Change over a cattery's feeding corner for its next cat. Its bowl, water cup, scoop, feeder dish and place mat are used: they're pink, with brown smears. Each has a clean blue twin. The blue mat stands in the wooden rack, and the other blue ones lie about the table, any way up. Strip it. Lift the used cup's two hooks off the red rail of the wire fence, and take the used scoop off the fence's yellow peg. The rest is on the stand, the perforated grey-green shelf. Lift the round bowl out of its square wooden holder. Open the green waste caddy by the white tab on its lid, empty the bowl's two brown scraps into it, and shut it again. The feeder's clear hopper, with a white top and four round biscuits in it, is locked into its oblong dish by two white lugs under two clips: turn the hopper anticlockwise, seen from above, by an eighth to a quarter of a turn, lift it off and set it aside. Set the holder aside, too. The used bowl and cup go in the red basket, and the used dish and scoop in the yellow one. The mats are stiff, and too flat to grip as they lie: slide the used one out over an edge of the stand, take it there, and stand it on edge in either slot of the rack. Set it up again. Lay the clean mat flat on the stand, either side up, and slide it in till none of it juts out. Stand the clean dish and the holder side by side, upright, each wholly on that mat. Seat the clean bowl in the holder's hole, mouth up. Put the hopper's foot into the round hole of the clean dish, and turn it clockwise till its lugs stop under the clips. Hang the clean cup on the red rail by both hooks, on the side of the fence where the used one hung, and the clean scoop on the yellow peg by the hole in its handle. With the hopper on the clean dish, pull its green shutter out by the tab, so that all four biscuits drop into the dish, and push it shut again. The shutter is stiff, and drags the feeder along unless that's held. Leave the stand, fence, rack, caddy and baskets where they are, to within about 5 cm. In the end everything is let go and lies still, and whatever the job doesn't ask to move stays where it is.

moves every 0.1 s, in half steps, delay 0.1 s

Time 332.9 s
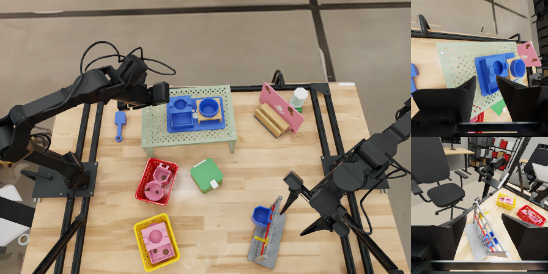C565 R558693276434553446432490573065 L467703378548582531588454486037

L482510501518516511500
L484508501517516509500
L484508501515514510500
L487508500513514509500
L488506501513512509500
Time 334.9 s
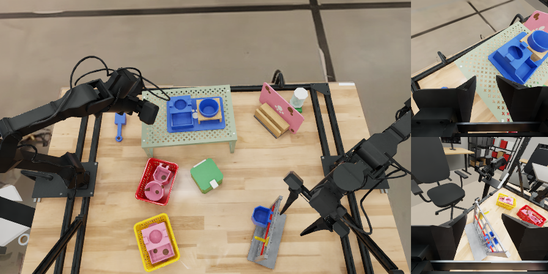C565 R558693276434553446432490573065 L457708377542580544582488443037

hold
hold
L490508501509510510500
L480512502520520519500
L473514502524524524500
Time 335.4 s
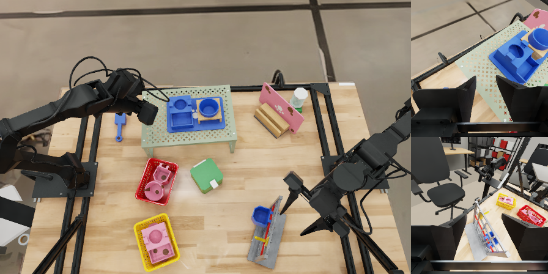C565 R558693276434553446432490573065 L456709377541580545579493439037

L473514502524524524500
L475516501524524524500
L476516503524524524500
L474516504522524525500
L475516501520524525500
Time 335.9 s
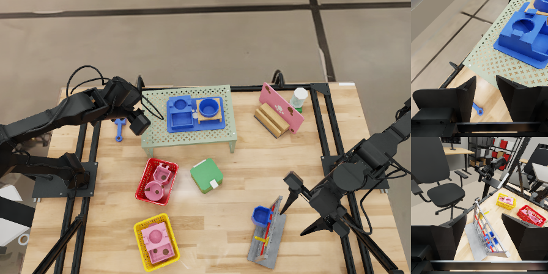C565 R558693276434553446432490573065 L451713376536578551564519426037

L475514501521524527500
L476516503521522527500
L478516502519522528500
L477516500519524530500
L478516502519524530500
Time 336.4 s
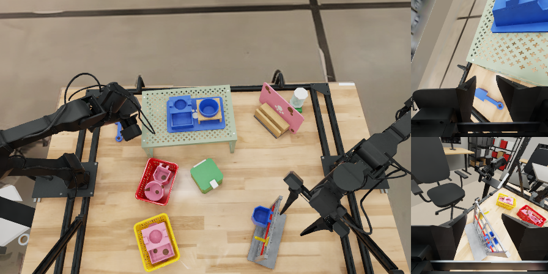C565 R558693276434553446432490573065 L444718376528577558537546420037

L478518502517524530500
L478518502515522531500
L477518500515522531500
L479518500515522529500
L479520500513524531500
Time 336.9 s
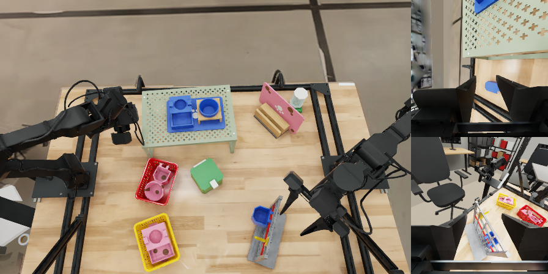C565 R558693276434553446432490573065 L438723375521575562506563422037

L480518502512524532500
L482518501512524532500
L482518501512524532500
L481520499512524532500
L483520499510524533500
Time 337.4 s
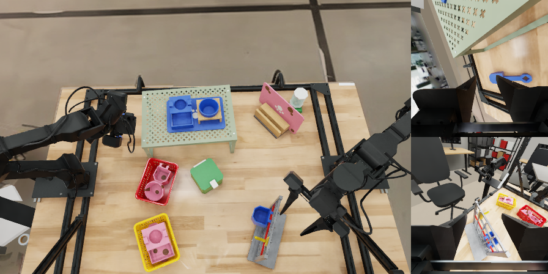C565 R558693276434553446432490573065 L432728375515574566472567431037

L483522499508524533500
L484520501507524531500
L485522500508524533500
L485520500508524533500
L487522498505524532500
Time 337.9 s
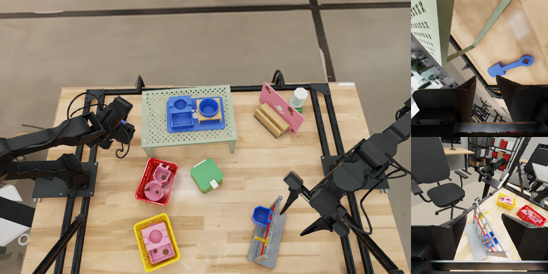C565 R558693276434553446432490573065 L427733375509573568441558444037

L487524498503526532500
L487524498503526532500
L489524497503526530500
L489522497500524529500
L494514500500516521500
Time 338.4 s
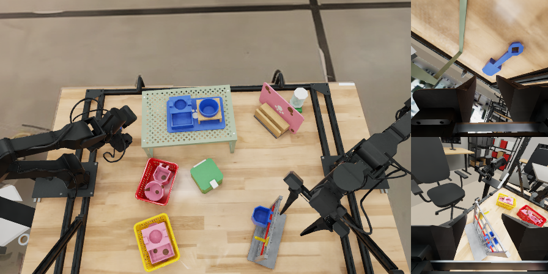C565 R558693276434553446432490573065 L423739374504574568417540462036

L494512500501514518500
L493516498501514518500
L493516498500518521500
L498510499500510513500
L498508499499510511500
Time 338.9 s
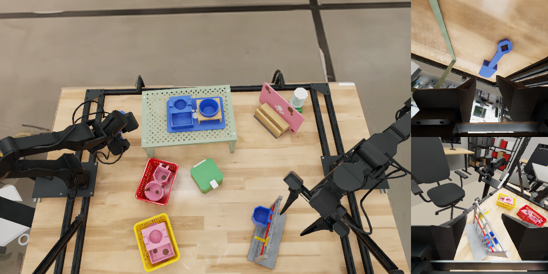C565 R558693276434553446432490573065 L421742374501574567407525474036

L495512497500512513500
L496510499500512513500
L496510499500512513500
L498508499501508510500
L497510497501508510500
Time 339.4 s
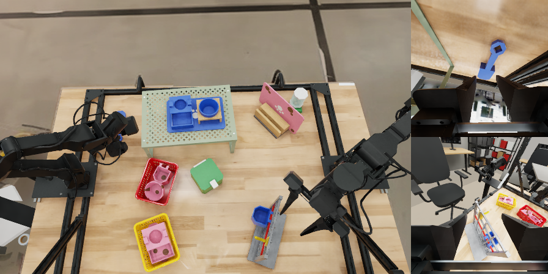C565 R558693276434553446432490573065 L419744373500575566403516483036

L498508499498508509500
L496508499498510509500
L498510499499512511500
L497512497500510513500
L498508499498508509500
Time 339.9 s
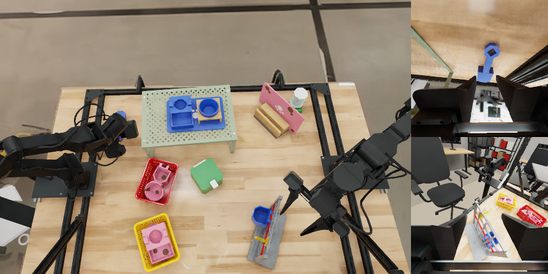C565 R558693276434553446432490573065 L418746373499575566401507491036

L498506499498508509500
L497508497499510511500
L498510499499510511500
L498508499498508509500
hold
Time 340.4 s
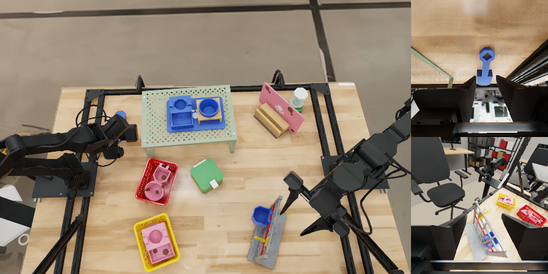C565 R558693276434553446432490573065 L417748373498576565400499498036

hold
hold
hold
L500506506
L500512515
L501516518
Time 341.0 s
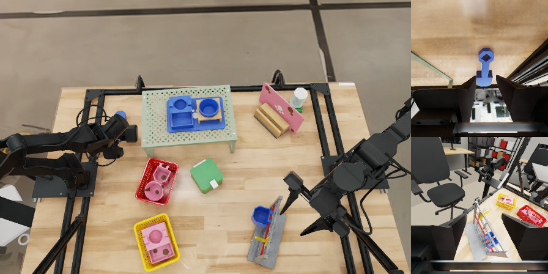C565 R558693276434553446432490573065 L417749373498576565400498499036

L501518518
L500516515
L500514513
L500514515
L503508510502500499463
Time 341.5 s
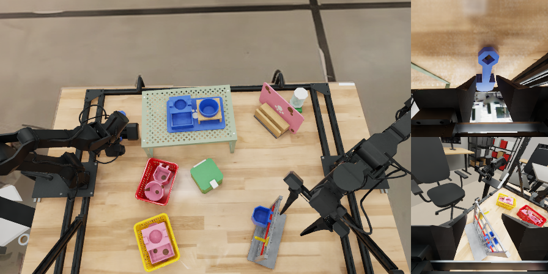C565 R558693276434553446432490573065 L417753377498576564400498499036

L501502504502500499463
L500500500500500500476
L498502499500500500487
L500500500500500500487
L500500500500500500487
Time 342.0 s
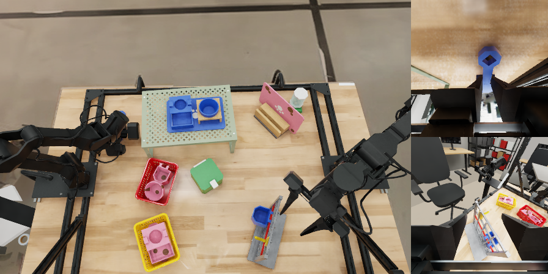C565 R558693276434553446432490573065 L417754378498576565400498500014

L502476499
L499454498
L498444499
L498444501
L501464502
